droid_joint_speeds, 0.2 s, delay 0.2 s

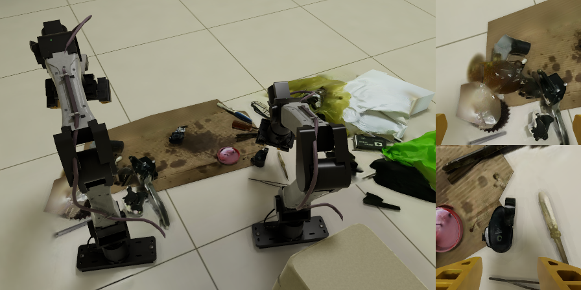R joints -2 62 40 -41 -1 21, 253 -230 104, 44 2 -90, -34 -92 -18, 41. L joints 13 77 97 -84 6 11, 273 277 305, 44 0 -90, 2 -100 1, 94. Camera -617 58 968, 71 -10 -69, -15 -99 0

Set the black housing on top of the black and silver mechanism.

[0.00, 0.07, -0.06, 0.13, 0.00, 0.00, 0.58, 0.00, 0.00, 0.00, 0.00, 0.00, 0.00, 0.00]
